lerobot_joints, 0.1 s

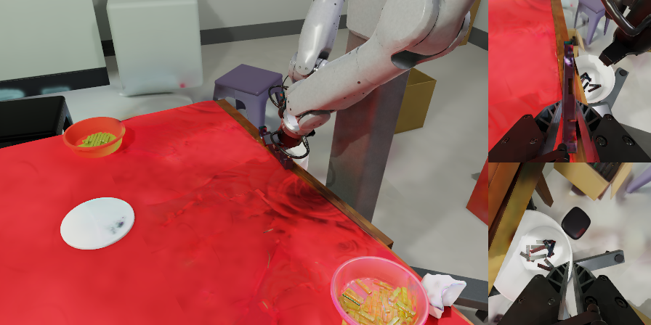R joints -119 -70 63 -62 92 -4 -30, -1 -258 -35, -1 -11 -99, -87 -49 6, 3. L joints 70 -91 7 -42 -10 9 -16, 132 -150 25, -8 -52 -85, -99 15 0, 21. Camera 682 623 683, -39 -70 -59, -87 49 0
{"right_j1.pos": -118.8, "right_j2.pos": -69.7, "right_j3.pos": 62.6, "right_j4.pos": -61.6, "right_j5.pos": 92.4, "right_j6.pos": -3.7, "right_j7.pos": -30.0, "right_grip.pos": 3, "left_j1.pos": 69.8, "left_j2.pos": -90.6, "left_j3.pos": 7.3, "left_j4.pos": -42.2, "left_j5.pos": -10.0, "left_j6.pos": 9.4, "left_j7.pos": -16.0, "left_grip.pos": 26}

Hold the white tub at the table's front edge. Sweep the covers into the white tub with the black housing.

{"right_j1.pos": -118.8, "right_j2.pos": -69.7, "right_j3.pos": 62.6, "right_j4.pos": -61.6, "right_j5.pos": 92.4, "right_j6.pos": -3.7, "right_j7.pos": -30.0, "right_grip.pos": 0, "left_j1.pos": 69.5, "left_j2.pos": -90.9, "left_j3.pos": 6.8, "left_j4.pos": -41.6, "left_j5.pos": -10.4, "left_j6.pos": 9.3, "left_j7.pos": -16.1, "left_grip.pos": 19}
